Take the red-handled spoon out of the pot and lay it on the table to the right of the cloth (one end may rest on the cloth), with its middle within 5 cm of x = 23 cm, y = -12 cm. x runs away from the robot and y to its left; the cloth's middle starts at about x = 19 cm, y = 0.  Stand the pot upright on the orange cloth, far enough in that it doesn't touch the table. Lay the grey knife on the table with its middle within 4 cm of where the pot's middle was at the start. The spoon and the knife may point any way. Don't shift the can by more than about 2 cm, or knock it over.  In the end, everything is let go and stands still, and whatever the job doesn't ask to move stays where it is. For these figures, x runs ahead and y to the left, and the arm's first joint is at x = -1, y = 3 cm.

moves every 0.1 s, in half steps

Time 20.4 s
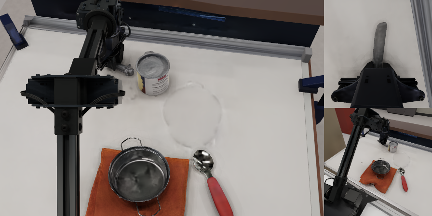C556 R476649377495600506455503411017

R514420509508500501490
R519428507
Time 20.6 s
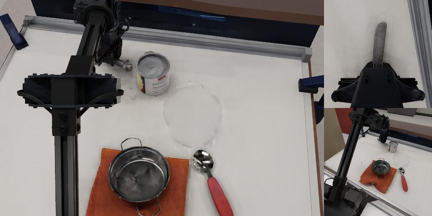C556 R476644377495600506456503410017

R518452504
R516468503
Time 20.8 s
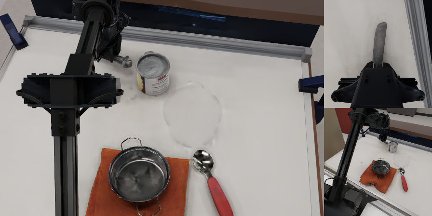C556 R476643377495600507456504410017

R514472503
R514472503
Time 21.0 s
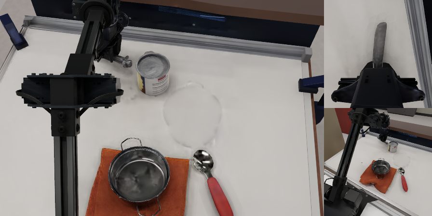C556 R475642377495600507456504410017

R514474503
R511480504
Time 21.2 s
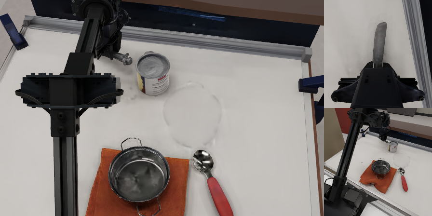C556 R476640378495600508456504410017

R509488503
R506494500
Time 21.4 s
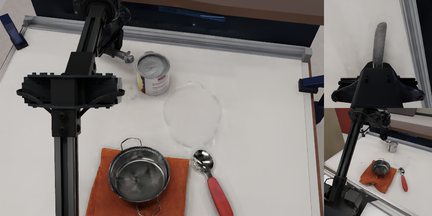C556 R477639378495600508455505411017

R503496499
hold
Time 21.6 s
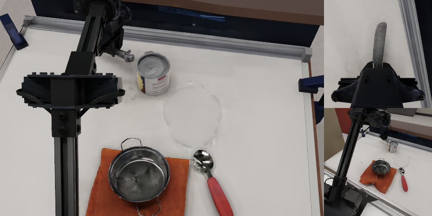C556 R477639378495599508455505411017

hold
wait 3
R515488486
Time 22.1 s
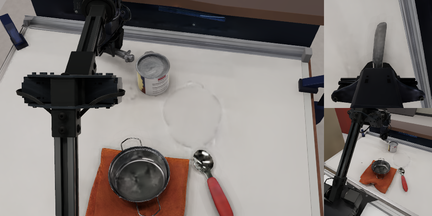C556 R477639378495600508455505411017

R530476475
R562464456500500500490
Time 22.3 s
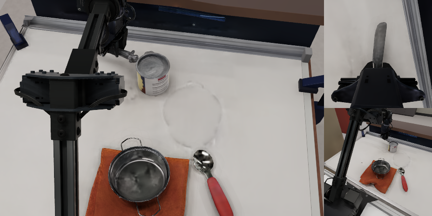C556 R480636374494600507456503410017

R584464441
R605476431501504498490
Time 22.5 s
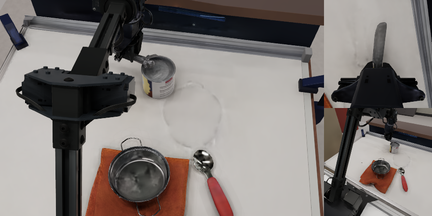C556 R489633367494600506457502410017

R612490427501504498490
R613500425498504499490
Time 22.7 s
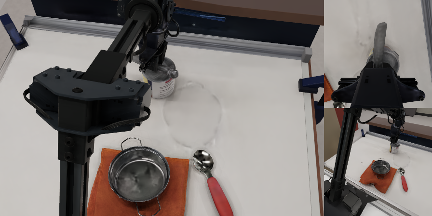C556 R500632360494600504457501410017

R613500425
R612498427
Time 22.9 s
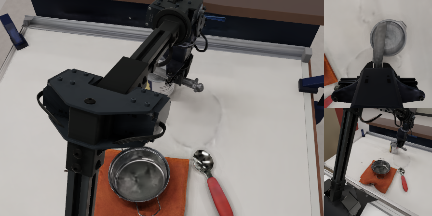C556 R511632352494600503457500410017

R611500426501504498490
R591518439
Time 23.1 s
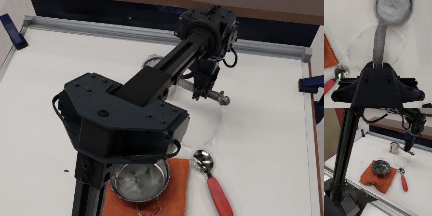C556 R522632345494600503456500410017

R574536452
R542564472
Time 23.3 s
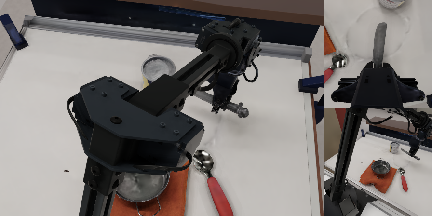C556 R528635341496600505455503411017

R517582489
R502578494
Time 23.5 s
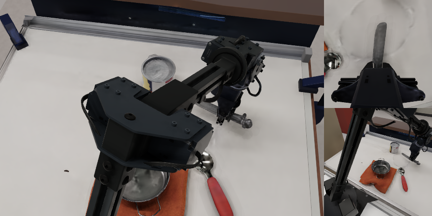C556 R530643341496600505455502411017

R497556497
R500534500
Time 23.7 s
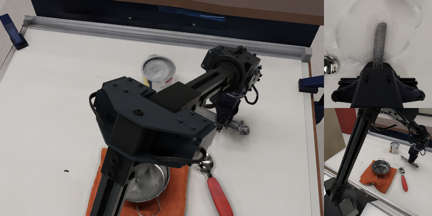C556 R530647340495600504455502411017

R500526500
R500518500500500500522
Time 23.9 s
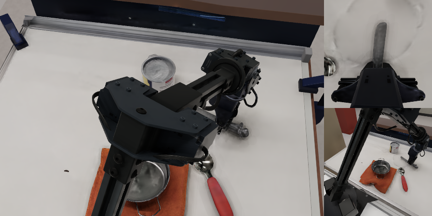C556 R530648340495600504455502411017

R498512499497500501522
R499508502500498500517
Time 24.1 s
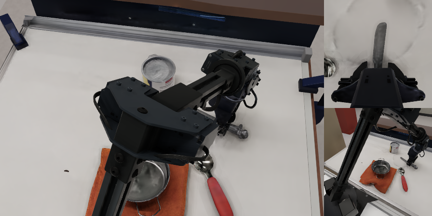C556 R529649340495600504455501411036

R500508500
R498506499
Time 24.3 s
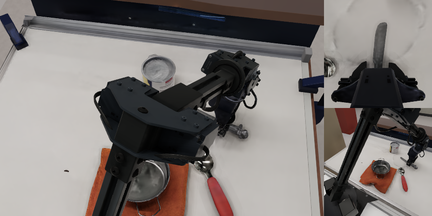C556 R529649340495600504455501411037

R499504502
hold
R500504500
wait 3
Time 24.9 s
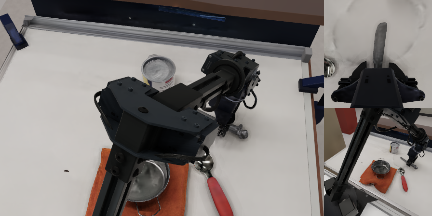C556 R529649340495600504455501411037

R506466508504500495505
R510434514508500494505
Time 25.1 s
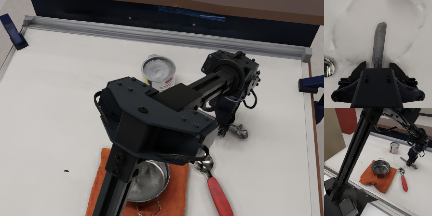C556 R530648341495600505455502410040

R506420506503500497507
R503412499500502500505
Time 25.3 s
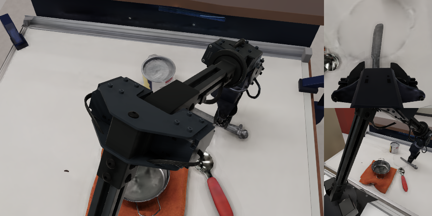C556 R530641341495600506456503410044

R501420498498502499508
R501428496498500499506
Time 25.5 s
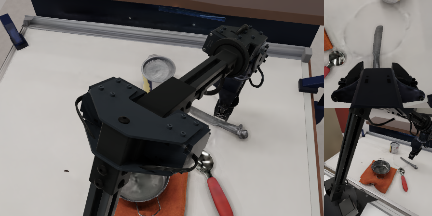C556 R529635341494600506456502410048

R501450496497502501507
R501468496496502501505
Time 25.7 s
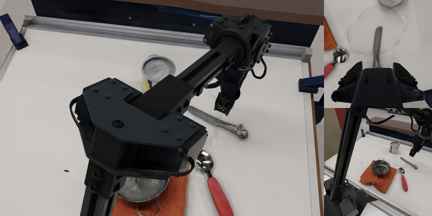C556 R529630341493600506457502410052

R500484494
R501490496
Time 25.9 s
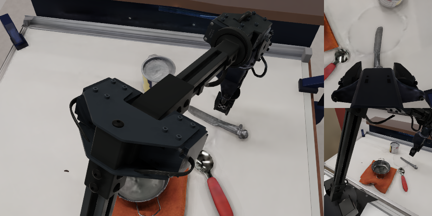C556 R529629341493600505456501410055

R501490496
R501490496
R503492497
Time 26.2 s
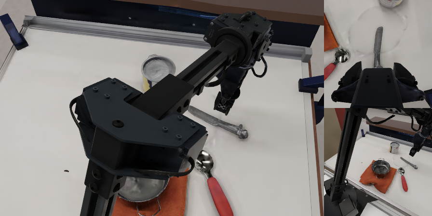C556 R529629341493600505456501410055

R501490496
R503492497
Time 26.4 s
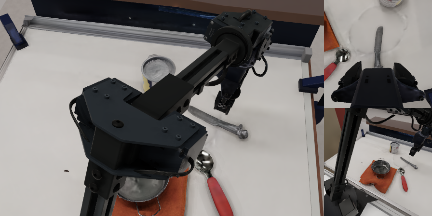C556 R529629341493600504456500410055

R501496498
hold
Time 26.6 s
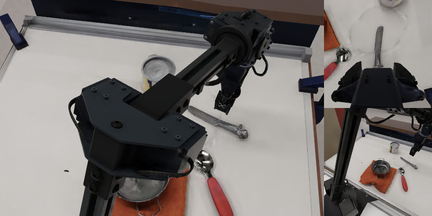C556 R529629341493600504456500410055

hold
hold
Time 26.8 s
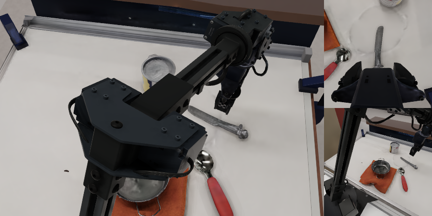C556 R529628341493600504456500410055

hold
hold
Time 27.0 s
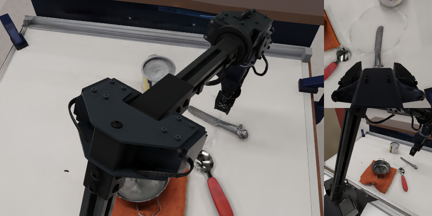C556 R529628341493600504456500410055

hold
hold
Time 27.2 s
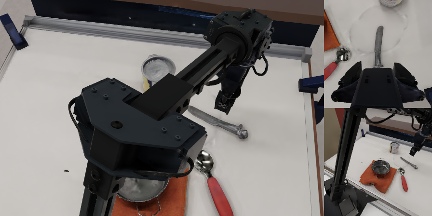C556 R529628341493600504456500410055

hold
hold
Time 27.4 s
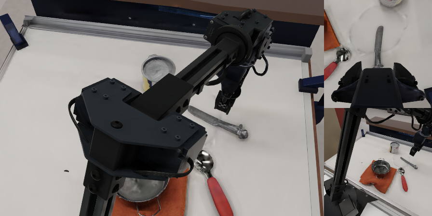C556 R529628341493600504456500410055

hold
hold
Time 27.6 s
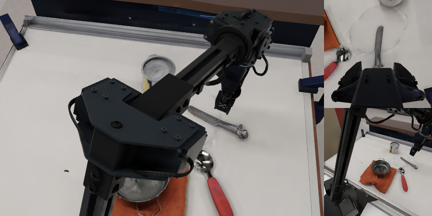C556 R529628341493600504456500410055

done
